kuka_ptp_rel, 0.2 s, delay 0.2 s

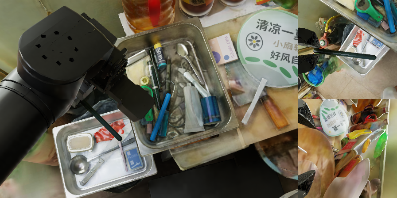R joints 23 -24 -71 -152 3 75 96, 267 -438 278, 75 32 -58, 39 -92 -2, 92. L joints 43 108 32 -118 -14 -6 -79, 384 392 144, 3 29 -96, -62 76 21, 13. Camera 167 290 757, 27 -8 -96, -24 -97 1

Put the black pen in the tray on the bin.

L: PTP_REL {A1 0.69, A2 -7.54, A3 -1.83, A4 -2.35, A5 -2.06, A6 14.13, A7 -0.13}
L: GRIP(0.0)
